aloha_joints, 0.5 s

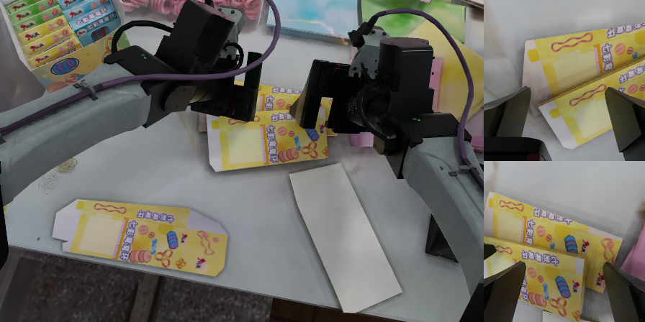R joints 20 135 107 -14 -21 13, 538 -36 64, 52 57 -63, 42 -82 -40, 87. L joints -20 125 97 -22 -2 -20, 510 114 65, 61 -19 -77, -7 -98 19, 87. Camera 157 -16 697, 37 11 -92, 28 -96 0
[-0.353, 2.182, 1.692, -0.387, -0.036, -0.342, 0.99, 0.357, 2.363, 1.872, -0.246, -0.363, 0.227, 1.00]

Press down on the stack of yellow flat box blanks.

[-0.358, 2.186, 1.687, -0.392, -0.057, -0.348, 1.00, 0.361, 2.353, 1.873, -0.242, -0.333, 0.226, 1.00]
